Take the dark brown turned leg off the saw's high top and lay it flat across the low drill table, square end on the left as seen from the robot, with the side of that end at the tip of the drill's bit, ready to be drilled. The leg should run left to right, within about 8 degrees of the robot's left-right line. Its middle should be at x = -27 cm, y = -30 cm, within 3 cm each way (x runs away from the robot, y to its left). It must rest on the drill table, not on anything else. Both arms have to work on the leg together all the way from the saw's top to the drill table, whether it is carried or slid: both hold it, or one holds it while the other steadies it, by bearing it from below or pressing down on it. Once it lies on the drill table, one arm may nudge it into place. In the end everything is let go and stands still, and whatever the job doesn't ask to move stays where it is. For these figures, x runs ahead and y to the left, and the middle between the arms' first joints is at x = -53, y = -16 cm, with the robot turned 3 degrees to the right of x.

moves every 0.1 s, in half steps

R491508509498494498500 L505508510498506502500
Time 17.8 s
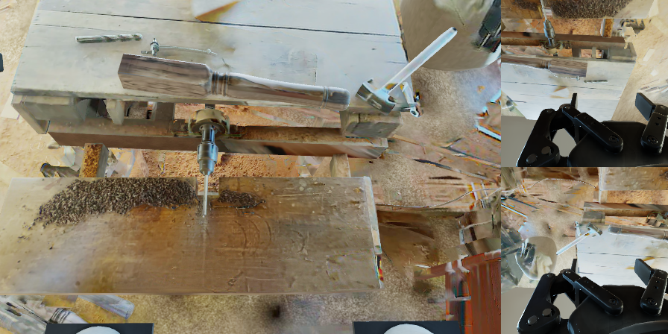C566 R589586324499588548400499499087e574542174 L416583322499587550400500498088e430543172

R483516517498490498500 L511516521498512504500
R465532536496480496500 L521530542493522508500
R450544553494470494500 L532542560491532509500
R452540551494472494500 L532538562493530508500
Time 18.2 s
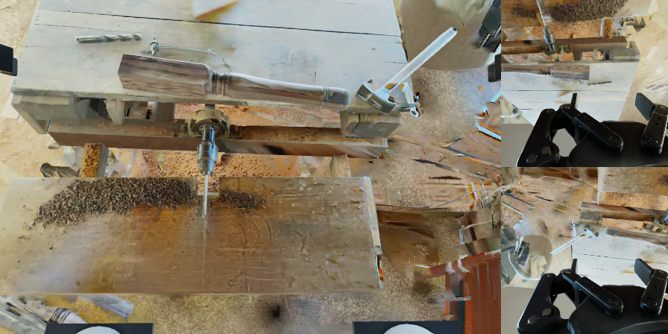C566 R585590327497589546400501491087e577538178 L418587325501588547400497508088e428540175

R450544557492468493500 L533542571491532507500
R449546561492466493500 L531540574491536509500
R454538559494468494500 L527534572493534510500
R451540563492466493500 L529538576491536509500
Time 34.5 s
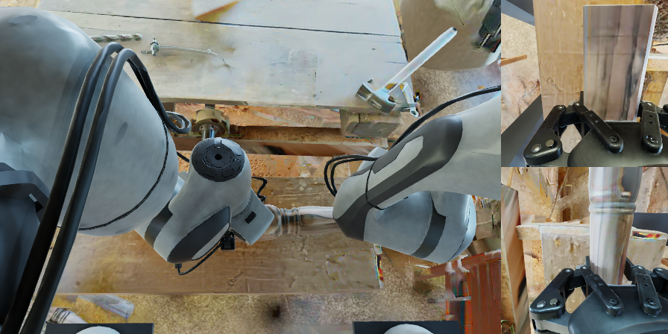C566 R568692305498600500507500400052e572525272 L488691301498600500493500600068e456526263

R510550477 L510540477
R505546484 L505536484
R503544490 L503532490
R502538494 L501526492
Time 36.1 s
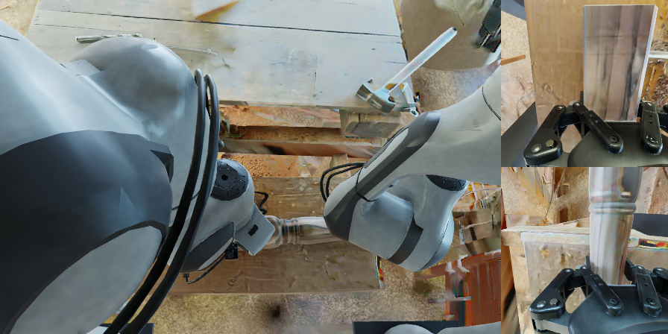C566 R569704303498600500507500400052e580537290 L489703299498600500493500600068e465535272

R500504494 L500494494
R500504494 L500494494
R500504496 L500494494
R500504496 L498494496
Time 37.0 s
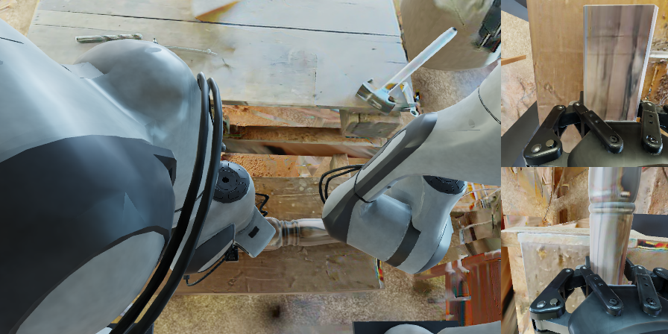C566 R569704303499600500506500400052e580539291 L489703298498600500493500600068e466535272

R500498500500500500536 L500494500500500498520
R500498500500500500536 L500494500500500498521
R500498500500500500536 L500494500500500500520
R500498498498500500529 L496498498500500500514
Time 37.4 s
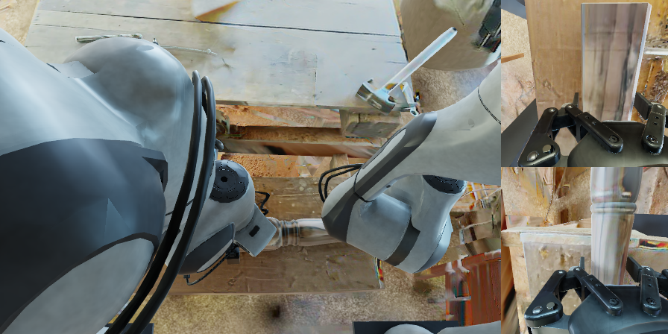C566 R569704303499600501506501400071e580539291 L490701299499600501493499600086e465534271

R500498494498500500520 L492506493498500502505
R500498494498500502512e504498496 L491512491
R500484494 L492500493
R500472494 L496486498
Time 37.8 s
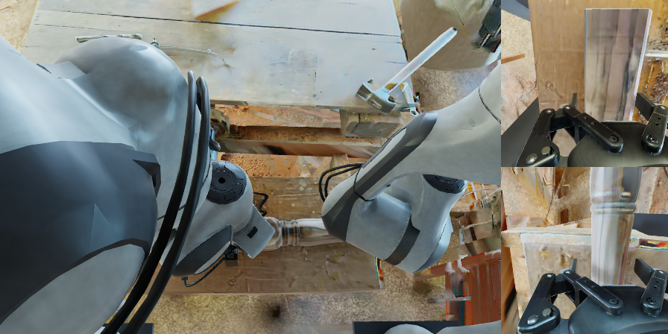C566 R569704303498600500505501400087e579537289 L490700298499600501493499600088e464533270

R500438494 L498452500
R502408494 L498418500
R502386506 L497394512
R501372516502494498500 L494380522
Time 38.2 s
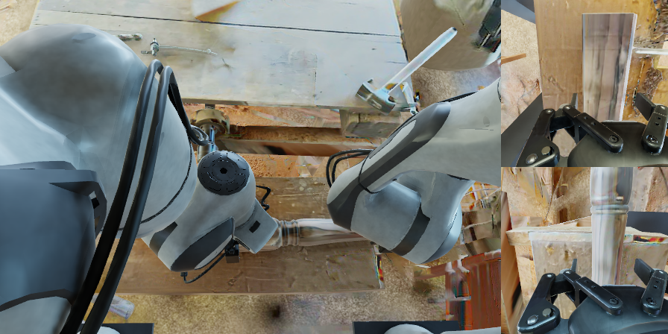C566 R570696305498600499505499400087e575529278 L490692299499600501493499600088e458528264

R497384520502494498500 L492396525
R487402517e495434343 L488418527
R488434499 L487450515
R497462486 L487476507
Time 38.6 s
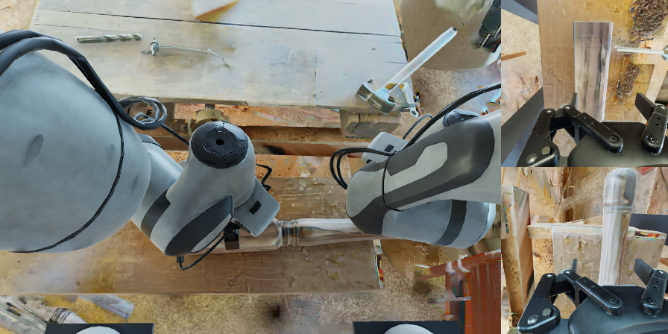C566 R569683310498600501507501400087e571520260 L490680303499600502492498600088e449521255

R501482482 L490494499496504502500
R501494482 L492500499496504502500
R499498484 L494502500496504502500
R499498486 L496500502
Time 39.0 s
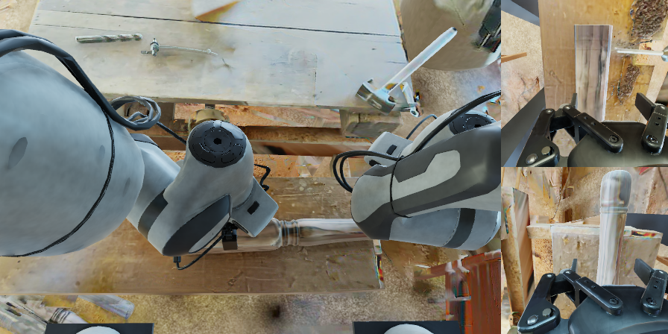C566 R569682309498600500507500400087e571519257 L489680303499600501493499600088e448521254

R499496490 L498500504
R500496494 L500498504
R500496498 L504498504
L506498502
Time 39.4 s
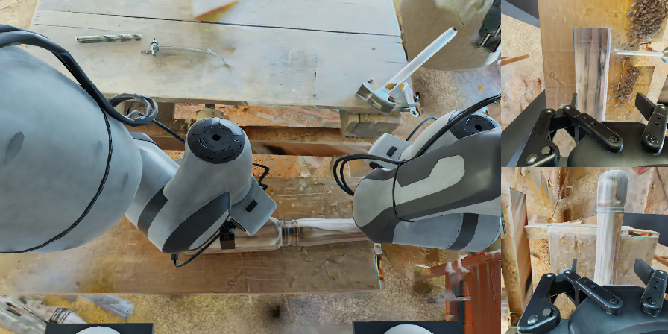C566 R569682308498600499507500400087e572519256 L489680303498600500494500600088e448521254

L504500502
L502500500
hold
hold
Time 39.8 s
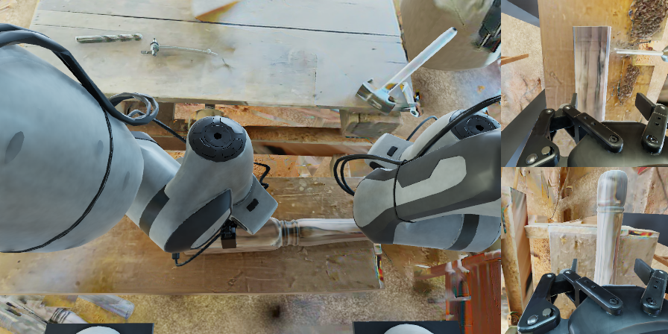C566 R569681308498600500507500400087e572518255 L489679303499600500494500600088e448521254

hold
hold
hold
hold
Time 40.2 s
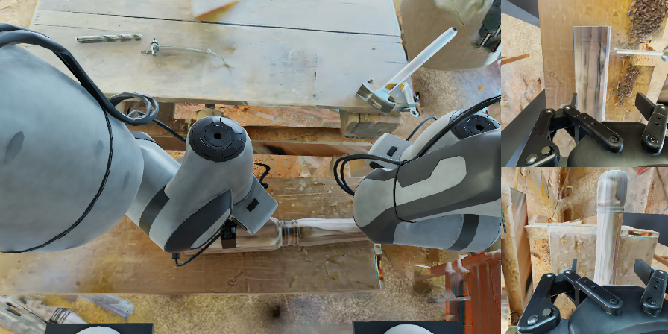C566 R569681308498600500507500400087e572518255 L489679303499600500494500600088e448521254

hold
hold
hold
hold
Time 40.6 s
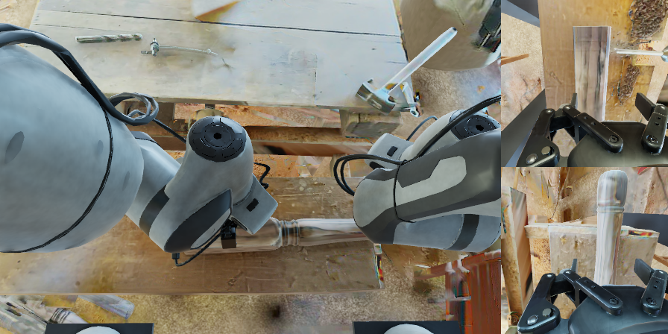C566 R569681308498600500507500400087e572518255 L489679303499600500494500600088e448521254

hold
hold
hold
hold
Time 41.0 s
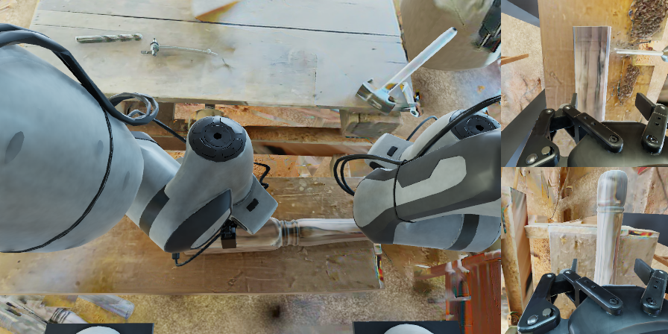C566 R569681308498600500507500400087e572518255 L489679303499600500494500600088e448521254

done
